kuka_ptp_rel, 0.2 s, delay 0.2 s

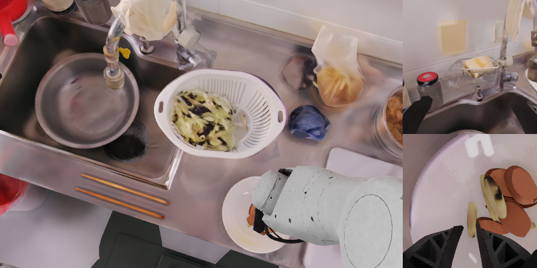R joints -139 87 102 -124 -76 -12 2, 307 -151 52, 11 -2 -99, -98 19 -11, 19. L joints 108 -47 -148 -86 -25 23 -81, 365 499 281, 83 -49 -26, -51 -86 -1, 82. Camera 173 -25 937, 27 9 -96, 31 -95 0

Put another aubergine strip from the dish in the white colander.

R: PTP_REL {A1 -2.63, A2 0.30, A3 -0.36, A4 1.66, A5 -0.23, A6 0.51, A7 0.91}
R: GRIP(19.3)
